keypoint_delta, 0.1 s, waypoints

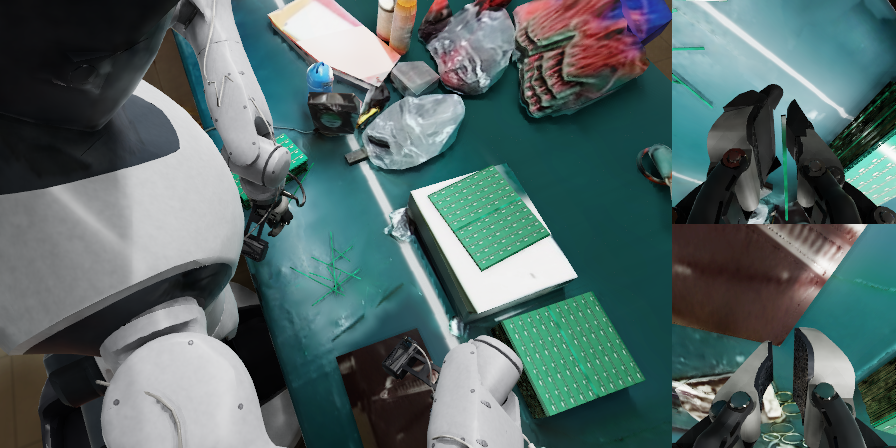R 198 868 87, 0 100 0, 66 0 75, 12. L -135 858 444, 0 100 0, -90 0 44, 2. Camera 968, 0 89 46, 100 0 0

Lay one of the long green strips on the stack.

R500500500502500504496500497 L492496510503501498495501503
